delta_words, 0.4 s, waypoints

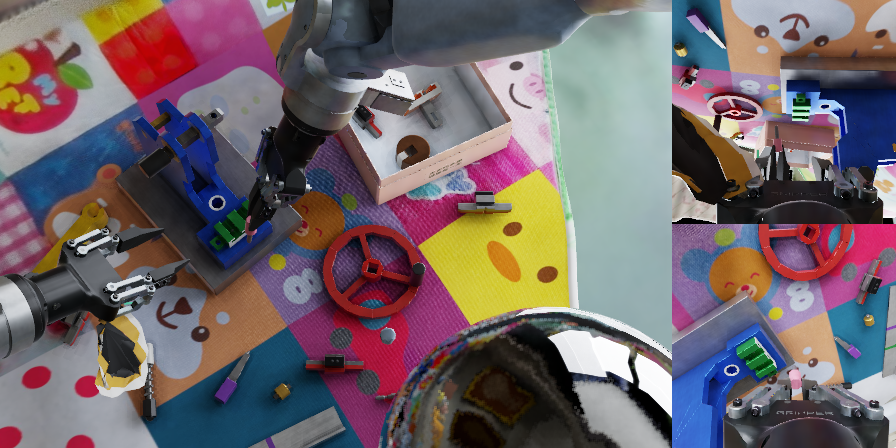R -96 980 416, -40 86 -32, 22 -25 -94, 12. L -183 939 365, 65 53 54, -65 2 76, 46. Camera 1113, 0 92 39, 100 0 0

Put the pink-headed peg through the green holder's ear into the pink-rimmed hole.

R left 34 down 7 away 5 tipaway 13 ccw 22 tipright 4 close 12 L right 0 tipaway 0 open 1
